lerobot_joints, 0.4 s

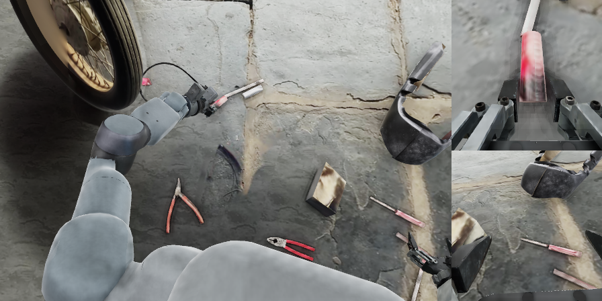R joints -118 55 62 106 37 -9 -24, 313 -464 274, 81 13 -58, 15 -99 -2, 101. L joints 16 -66 70 -24 -74 0 20, 617 261 13, 52 -31 -80, -51 -86 0, 26. Camera 102 53 1207, 28 9 -96, 31 -95 0
{"right_j1.pos": -118.2, "right_j2.pos": 55.3, "right_j3.pos": 61.6, "right_j4.pos": 105.6, "right_j5.pos": 37.4, "right_j6.pos": -8.5, "right_j7.pos": -24.5, "right_grip.pos": 100, "left_j1.pos": 16.2, "left_j2.pos": -65.8, "left_j3.pos": 69.7, "left_j4.pos": -24.1, "left_j5.pos": -74.3, "left_j6.pos": 0.4, "left_j7.pos": 20.1, "left_grip.pos": 25}

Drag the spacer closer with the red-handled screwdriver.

{"right_j1.pos": -118.2, "right_j2.pos": 55.3, "right_j3.pos": 61.6, "right_j4.pos": 105.6, "right_j5.pos": 37.4, "right_j6.pos": -8.5, "right_j7.pos": -24.5, "right_grip.pos": 100, "left_j1.pos": 16.1, "left_j2.pos": -66.0, "left_j3.pos": 69.7, "left_j4.pos": -23.5, "left_j5.pos": -74.3, "left_j6.pos": 0.4, "left_j7.pos": 20.4, "left_grip.pos": 0}
